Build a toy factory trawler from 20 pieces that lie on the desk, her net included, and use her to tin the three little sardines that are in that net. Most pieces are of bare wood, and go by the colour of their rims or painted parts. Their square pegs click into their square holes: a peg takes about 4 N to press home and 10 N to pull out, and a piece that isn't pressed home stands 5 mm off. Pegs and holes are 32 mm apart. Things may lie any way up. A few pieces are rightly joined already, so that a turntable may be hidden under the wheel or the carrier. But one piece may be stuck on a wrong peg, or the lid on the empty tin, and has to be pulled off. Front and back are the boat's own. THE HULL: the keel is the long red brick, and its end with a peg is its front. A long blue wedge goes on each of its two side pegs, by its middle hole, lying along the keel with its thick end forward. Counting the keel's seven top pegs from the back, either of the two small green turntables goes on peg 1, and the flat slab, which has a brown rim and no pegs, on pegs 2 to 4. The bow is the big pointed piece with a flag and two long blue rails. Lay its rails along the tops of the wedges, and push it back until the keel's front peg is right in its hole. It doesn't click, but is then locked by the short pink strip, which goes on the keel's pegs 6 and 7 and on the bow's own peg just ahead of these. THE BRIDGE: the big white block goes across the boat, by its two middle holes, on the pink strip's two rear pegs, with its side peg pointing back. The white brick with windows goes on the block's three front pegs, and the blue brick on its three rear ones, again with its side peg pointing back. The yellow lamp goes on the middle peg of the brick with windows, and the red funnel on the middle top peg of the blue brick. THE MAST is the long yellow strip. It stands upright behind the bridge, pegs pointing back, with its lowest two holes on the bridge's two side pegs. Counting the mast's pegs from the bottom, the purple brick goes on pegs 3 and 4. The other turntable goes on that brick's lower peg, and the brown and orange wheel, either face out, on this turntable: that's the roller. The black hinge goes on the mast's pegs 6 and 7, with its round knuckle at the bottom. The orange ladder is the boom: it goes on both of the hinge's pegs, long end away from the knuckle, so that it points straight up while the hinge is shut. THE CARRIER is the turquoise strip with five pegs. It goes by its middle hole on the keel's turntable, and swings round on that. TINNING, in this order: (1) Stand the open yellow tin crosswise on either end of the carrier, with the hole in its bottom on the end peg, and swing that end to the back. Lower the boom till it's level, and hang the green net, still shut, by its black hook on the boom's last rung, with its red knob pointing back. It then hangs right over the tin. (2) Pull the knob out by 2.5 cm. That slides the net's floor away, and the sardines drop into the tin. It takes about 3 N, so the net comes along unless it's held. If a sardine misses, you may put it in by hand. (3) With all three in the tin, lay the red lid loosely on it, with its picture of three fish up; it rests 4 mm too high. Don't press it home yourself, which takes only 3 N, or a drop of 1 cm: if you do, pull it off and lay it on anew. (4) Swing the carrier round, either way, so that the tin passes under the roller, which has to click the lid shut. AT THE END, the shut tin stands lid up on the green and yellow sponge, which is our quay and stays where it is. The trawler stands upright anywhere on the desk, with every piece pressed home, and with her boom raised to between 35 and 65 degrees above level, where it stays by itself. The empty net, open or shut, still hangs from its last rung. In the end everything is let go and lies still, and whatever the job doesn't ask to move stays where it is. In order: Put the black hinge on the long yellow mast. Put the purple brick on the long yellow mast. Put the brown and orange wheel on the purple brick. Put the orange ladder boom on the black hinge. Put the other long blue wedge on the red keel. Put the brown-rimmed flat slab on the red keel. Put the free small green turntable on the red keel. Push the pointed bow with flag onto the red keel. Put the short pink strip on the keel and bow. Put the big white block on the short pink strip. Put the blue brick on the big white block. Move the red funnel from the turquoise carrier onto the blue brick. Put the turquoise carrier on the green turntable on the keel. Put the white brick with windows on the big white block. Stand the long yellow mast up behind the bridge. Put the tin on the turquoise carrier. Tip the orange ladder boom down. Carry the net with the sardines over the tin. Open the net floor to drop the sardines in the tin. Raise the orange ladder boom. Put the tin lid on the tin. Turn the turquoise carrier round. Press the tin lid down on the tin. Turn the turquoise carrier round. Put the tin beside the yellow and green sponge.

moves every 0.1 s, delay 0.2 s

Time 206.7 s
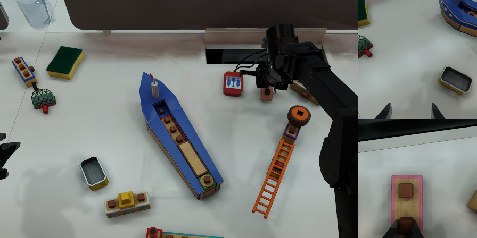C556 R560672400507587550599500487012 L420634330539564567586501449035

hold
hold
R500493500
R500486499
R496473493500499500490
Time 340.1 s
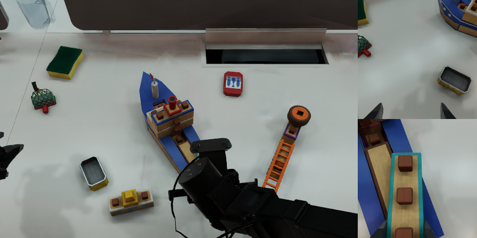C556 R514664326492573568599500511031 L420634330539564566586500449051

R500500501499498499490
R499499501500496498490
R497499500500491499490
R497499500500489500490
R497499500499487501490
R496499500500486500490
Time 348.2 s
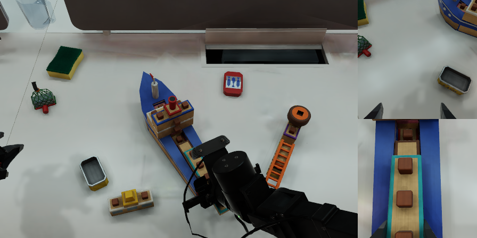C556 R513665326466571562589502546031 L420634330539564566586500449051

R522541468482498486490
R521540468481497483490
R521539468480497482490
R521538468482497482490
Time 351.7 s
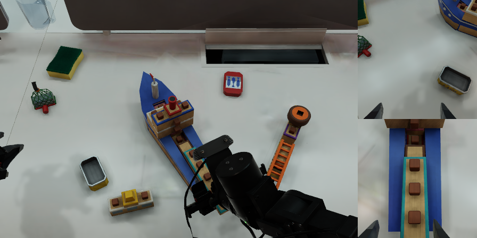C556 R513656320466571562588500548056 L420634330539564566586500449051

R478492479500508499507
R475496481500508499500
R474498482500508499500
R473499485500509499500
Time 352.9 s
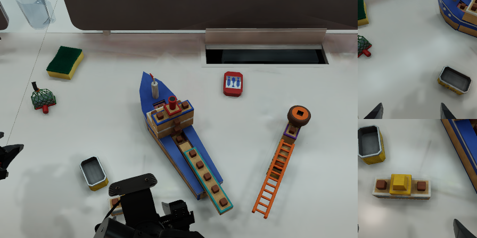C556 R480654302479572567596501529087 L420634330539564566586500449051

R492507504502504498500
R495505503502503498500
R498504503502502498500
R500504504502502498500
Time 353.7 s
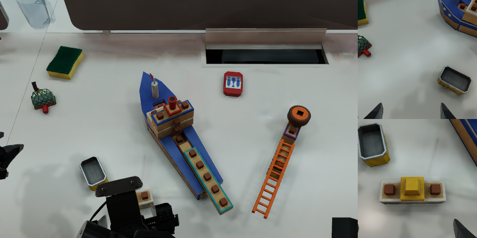C556 R474659304483571568597500525087 L420634330539564566586500449051

R502500504501500499500
R502499503
R502499502
R502500500
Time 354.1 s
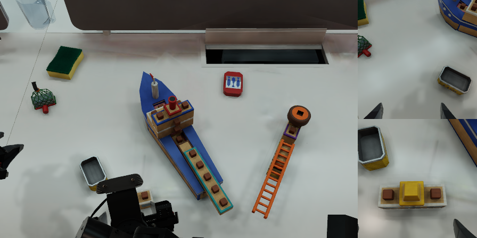C556 R474659306483571568597501524087 L420634330539564566586500449051

R502500500
R502500500
R502500500
R502500500
R502500500
R502500500
R502500500
R502500500
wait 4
R499504504
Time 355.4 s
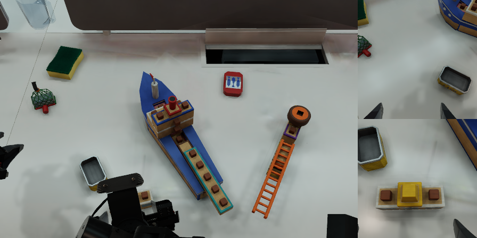C556 R475659306483571569597499524087 L420634330539564566586500449051

R498508508
R496514514
R496517515499499500500
R495516513
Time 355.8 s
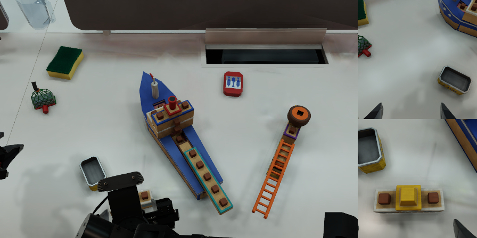C556 R475661308484570569597499524087 L420634330539564566586500449051

R494513510
R494511508
R494509507499498502500
R494508506
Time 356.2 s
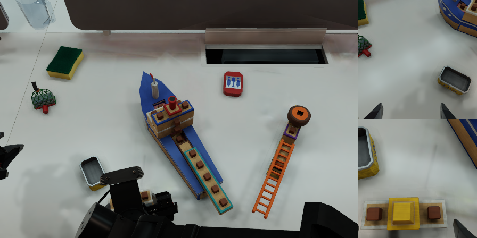C556 R474666313484571569597498524087 L420634330539564566586500449051

R495507504
R496508504
R496508505
R496506503
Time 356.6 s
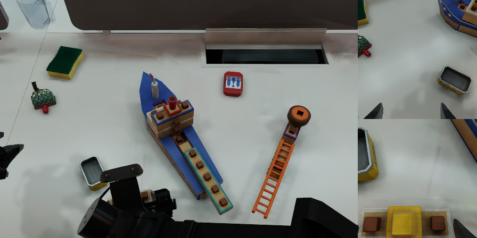C556 R473668315483570569597499525087 L420634330539564566586500449051

R496502501
R497500499
R497500499
R497500499
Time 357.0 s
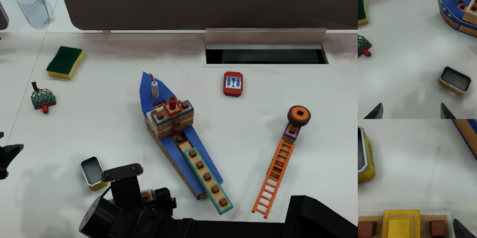C556 R473669316483571569597498525087 L420634330539564566586500449051

R497501499
R497501499
R497500500
R498500500
R498500500
R498500500
R498500500
R498500500
hold
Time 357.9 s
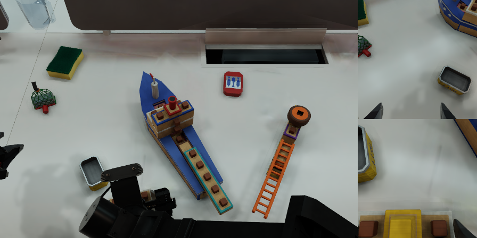C556 R473669316483571568597499526087 L420634330539564566586500449051

hold
hold
hold
R499500500500501500460
R499500500500501500460
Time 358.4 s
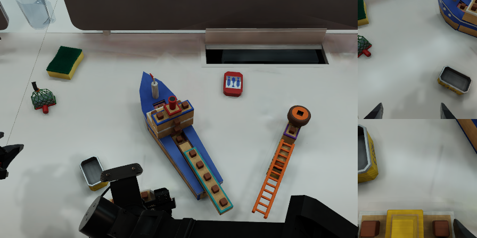C556 R473669316482571568597500526087 L420634330539564566586500449051

R500501500500501499460
R501502499500500499460
R501501499500500499460
hold
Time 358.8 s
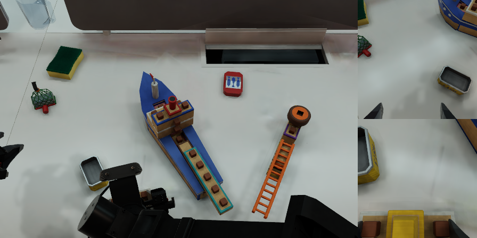C556 R472669316482571568597500526077 L420634330539564566586500449051

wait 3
R501493500
R501486500
R502470501502500500490
R501457502503500500490
R502446509509500498490
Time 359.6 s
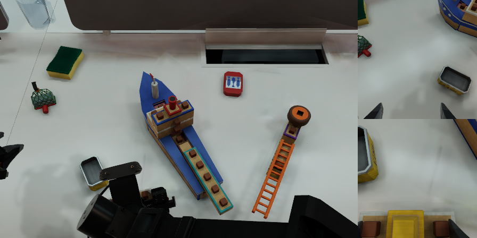C556 R473666315483572568597499526077 L420634330539564566586500449051

R505441514514500495490
R508439518518502493490
R508438519520503492490
R509438518520504491490
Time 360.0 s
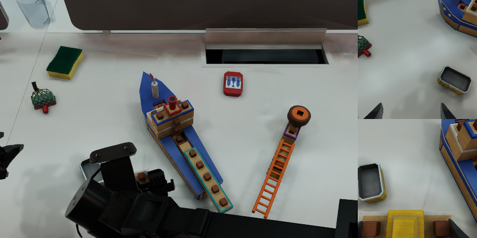C556 R473647319484564575596494526077 L420634330539564566586500449051

R511437517520505491490
R514436516520507491490
R516436516519508490490
R518437515517510489490
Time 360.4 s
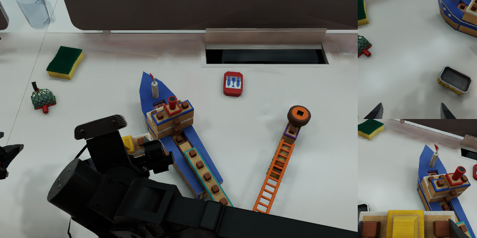C556 R475625325492546589596479519077 L420634330539564566586500449051

R520438515516511489490
R524442519514512488490
R525447523511513487490
R520463530505509490490
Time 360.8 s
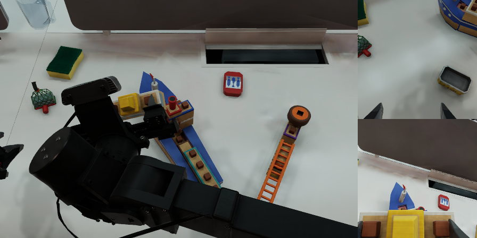C556 R480602330506527596594466503077 L420634330539564566586500449051

R514480534500504492490
R509492535497500493490
R502506534494495496490
R499515533492492499490
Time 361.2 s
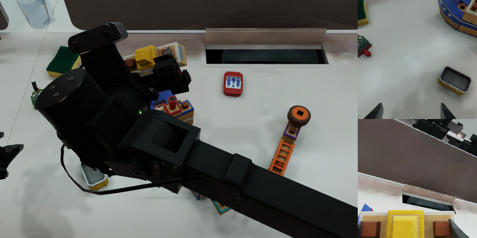C556 R488589343519520596589455492077 L420634330539564566586500449051

R497521534490491500490
R495525531489490502490
R495529527488490504490
R494527522490491505490
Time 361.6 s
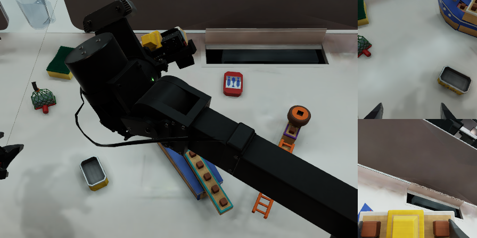C556 R488596356510531594589454506077 L420634330539564566586500449051

R495528520489491506490
R495530519488491508490
R497526515490493507490
R497528512489493507490
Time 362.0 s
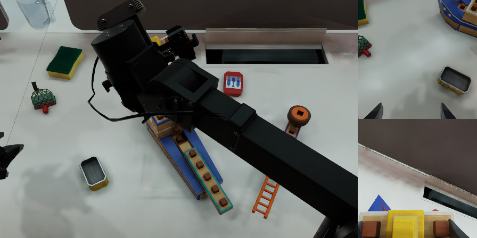C556 R487606363499544590589460521077 L420634330539564566586500449051

R497532511487492509490
R498527509489494507490
R499529507488494508490
R498532506487493510490
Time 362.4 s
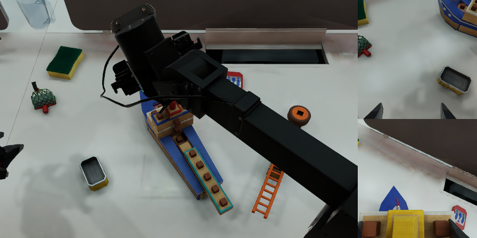C556 R487617368487556582590472533077 L420634330539564566586500449051

R499525505490494508490
R500526504490495508490
R500525503491495509490
R500524502491496509490
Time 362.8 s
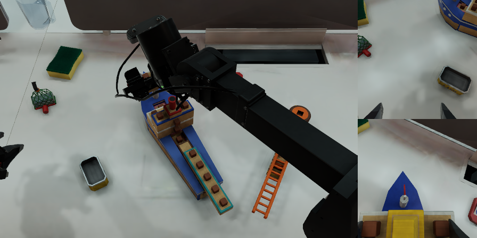C556 R489628370477567571589485542077 L420634330539564566586500449051

R501519502495498507490
R499514501498498506490
R500511500500498505490
R501503501501499505490
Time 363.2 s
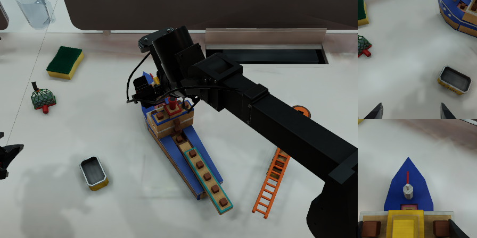C556 R490640369470573562588497547077 L420634330539564566586500449051

R499497502502500505490
R498496501502500504490
R499498500502499503490
R499500500501499503490
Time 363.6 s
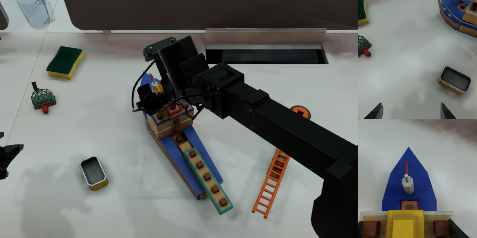C556 R491643369468572561588499547077 L420634330539564566586500449051

R499500500501500503490
R498498500502500502490
R498497500502499500490
R498494501
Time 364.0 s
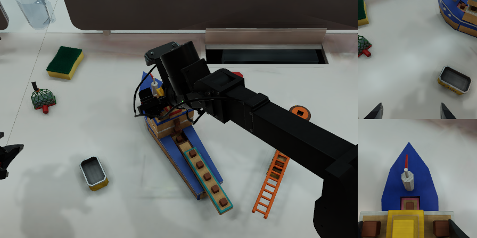C556 R491645368467572561588500547077 L420634330539564566586500449051

R498494501
R499494502
R499493502
R498493502
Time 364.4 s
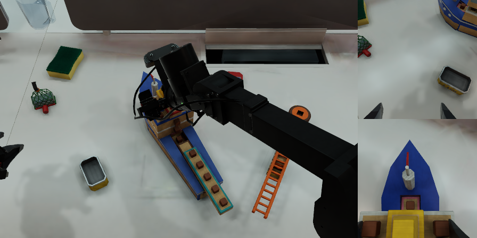C556 R491646368468572561588499548077 L420634330539564566586500449051

R498494502
R499494502
R499494501
R499494501
R499494501
R499494501
R499495501
R499495501
R499496501
R499497501
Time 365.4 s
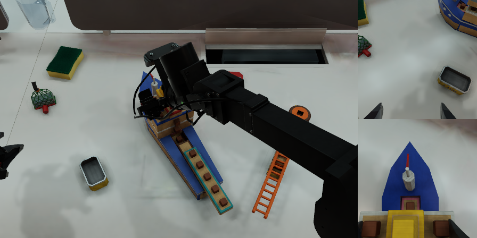C556 R491645368467572561588499548077 L420634330539564566586500449051

R499497501
R499497501
R499497501
R499497501
R499497501
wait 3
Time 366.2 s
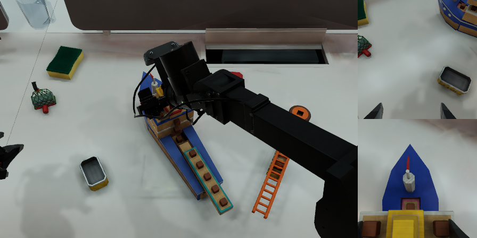C556 R491644368467571562588499548077 L420634330539564566586500449051

R500500498
R502500495500499501490
R501501496
R500502498
R500503500
R501503500
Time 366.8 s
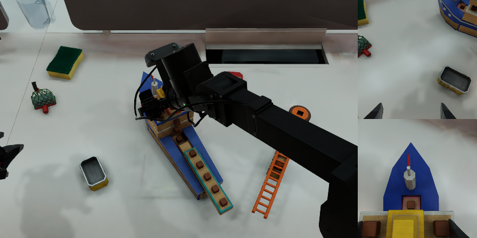C556 R491644367466571562588500548077 L420634330539564566586500449051

R500502500
hold
hold
hold
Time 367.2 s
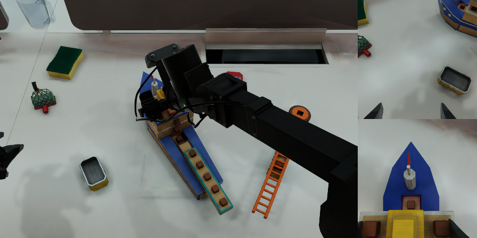C556 R491645367466571562588500548077 L420634330539564566586500449051

R501502498
R502502497
R502501498
R501502499
R501503499
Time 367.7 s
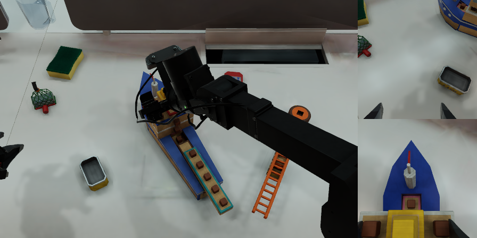C556 R492645367466570562587500548077 L420634330539564566586500449051

R501504499
R501506499
R501506499
R501507499
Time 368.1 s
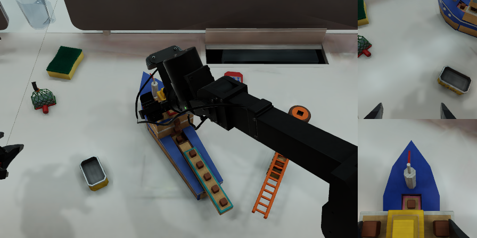C556 R492646367465570562587500548077 L420634330539564566586500449051

R501508499
R502514498497500498490
R502519497495500497490
R505527492492500495490
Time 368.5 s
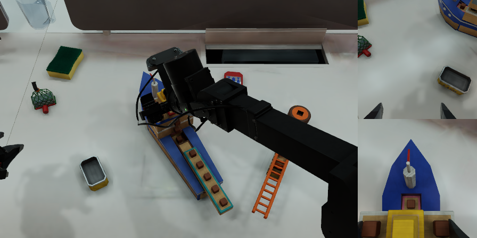C556 R492646367465570563588500548077 L420634330539564566586500449051

R508532487490499493490
R511539482487499491490
R513547478484499489490
R516554473481499488490
R520561468479499486490
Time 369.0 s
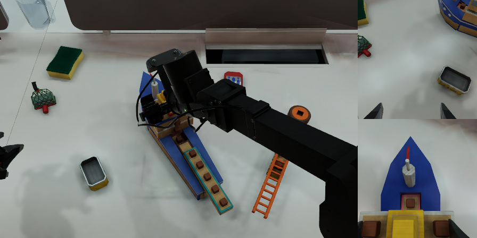C556 R492648367466571562587500548077 L420634330539564566586500449051

R520560468479499486490
R519558469480499486490
R519557469480499487490
R519557469480499487490
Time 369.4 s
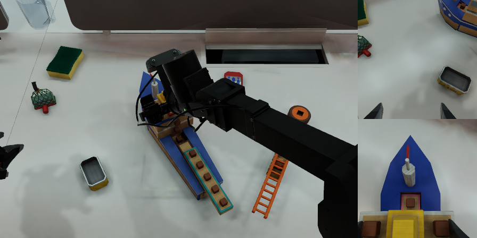C556 R492648367466571561588500548077 L420634330539564566586500449051

R519556469480499487490
R519556469480499487490
R519556469480499487490
R519556469480499487490
R515546475484499489490
R512536481488499492490
R509527486491499494490
R505519492494500496490
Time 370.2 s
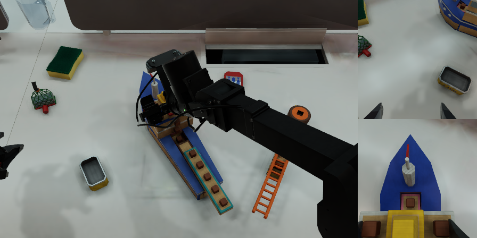C556 R492648367466571562588500548077 L420634330539564566586500449051

R502510497497500498490
R499501501500500500490
R499503501
R500504500
R499504500
R499504500
R500504500
R500504500
R499504500
R499504500
R500504500
R500504500
R499504500
R499504500
R499504500
R500504500
R500504500
R499504500
R500504500
R500504500
R499504500
R499504500
R500504500
R500504500
R499504500
R499504500
R500504500
R501509498498500499490
R502514496496500498490
R505523491493500496490
R508531487490499494490
R511539482487499491490
R514547477484499489490
R517554473482499488490
R520561467479499486490
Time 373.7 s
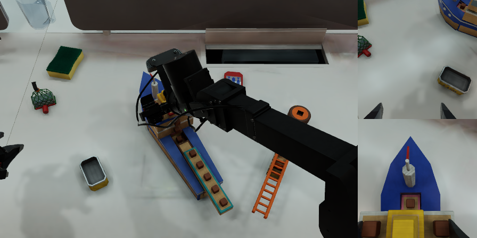C556 R492648367466571562588500548077 L420634330539564566586500449051

R520560468479499486490
R520558469480499486490
R519556469480499487490
R520555469480499487490
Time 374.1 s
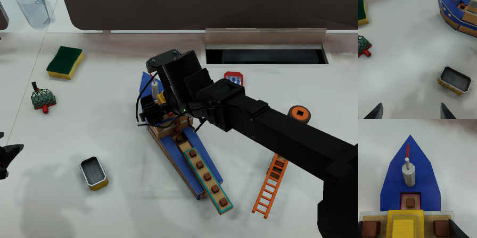C556 R492648367466571561588500548077 L420634330539564566586500449051

R519555468480499487490
R519555468481499487490
R519554469481499487490
R519554469481499487490
R515544475484499489490
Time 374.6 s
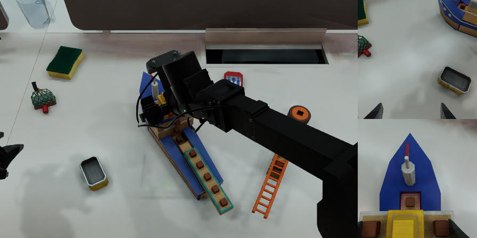C556 R492649367466572561588500548077 L420634330539564566586500449051

R511534481488499492490
R508525486491499494490
R505516492495500496490
R502506497498500499490
R499496501501500501490
R499497501
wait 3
R499499500501500501514
R499499500501500501512
R499499500501500500510
hold
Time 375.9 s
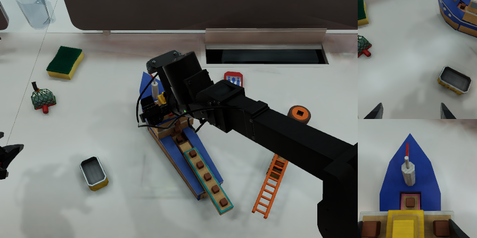C556 R491648367466570562588500548086 L420634330539564566586500449051

R501502498
R502502499
R502502499
R502502499
R502502499
R502502499
R502501499
R501501499
R501501499
hold
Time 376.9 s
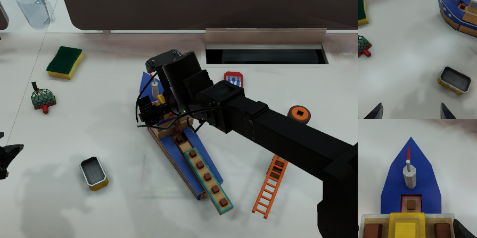C556 R491648367466570562587500548087 L420634330539564566586500449051

hold
R503494495
R505488491
R510481484501498500500
R515479479500496498500
R521485482500489495500
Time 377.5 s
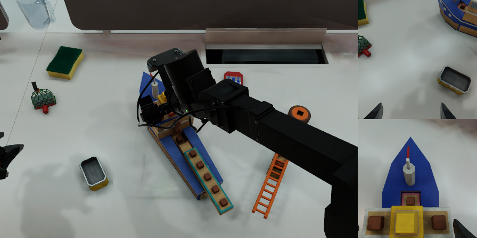C556 R493644364466570563587499549087 L420634330539564566586500449051

R525492487500484492500
R526500491499480490464
R525502492499479489464
R522502492499478490476
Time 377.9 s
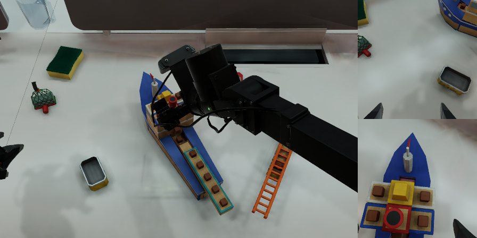C556 R501638360462572559580493560081 L420634330539564566586500449051

R523502493499478490494
R523502494500478490500
R522501494500478490500
R521502494500478490500
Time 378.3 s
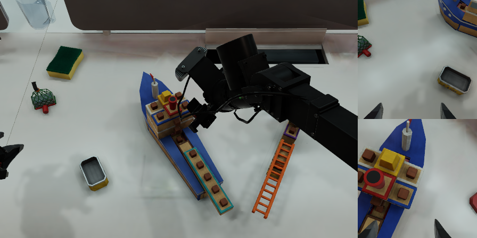C556 R511639358459578548561485577051 L420634330539564566586500449051

R521503494499478490500
R522507494498478490500
R522508494498478490500
R522508494498478490500
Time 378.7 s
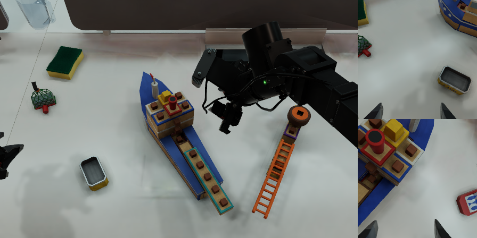C556 R520638357458582538538477590051 L420634330539564566586500449051

R521508495498478491500
R521509495498478491500
R521509494497478491500
R521509494497478491500
